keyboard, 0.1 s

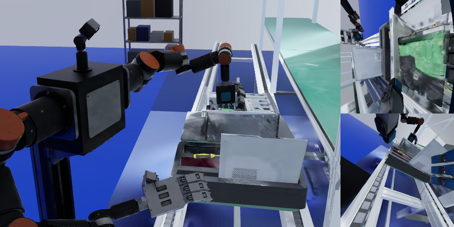R 5 712 1185, 0 62 79, -97 -20 16, 123, tips -101 -39 148, -152 -185 137, -123 -203 134, -93 -219 133. L 349 684 1903, 4 35 -94, -42 86 30, 54, tips -102 61 138, -109 131 141, -80 143 138, -49 152 132. Base. Head 26 43. Camera 935, 0 34 94, 100 0 0

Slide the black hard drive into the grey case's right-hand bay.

R> z3 L> d1 r1 w1 i1 x1
